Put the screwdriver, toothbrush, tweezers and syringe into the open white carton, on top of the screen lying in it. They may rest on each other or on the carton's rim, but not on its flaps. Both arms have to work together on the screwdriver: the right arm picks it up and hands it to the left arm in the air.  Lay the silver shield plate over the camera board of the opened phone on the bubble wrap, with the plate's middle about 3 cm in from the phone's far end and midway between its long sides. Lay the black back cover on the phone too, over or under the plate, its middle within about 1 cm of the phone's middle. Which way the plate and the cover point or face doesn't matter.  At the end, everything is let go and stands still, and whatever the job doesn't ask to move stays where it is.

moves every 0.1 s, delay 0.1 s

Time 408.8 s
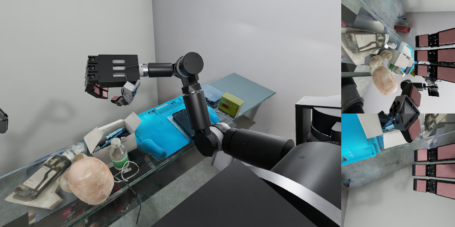C542 R436591381450563441419490557037e534619349 L383576323598481496491474404040e323601201 E464541

hold
hold
hold
hold
hold
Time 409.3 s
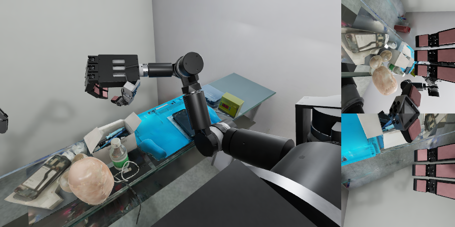C542 R436591381450563441419490557037e534619349 L383576323598481496491474404040e323601201 E464541

done
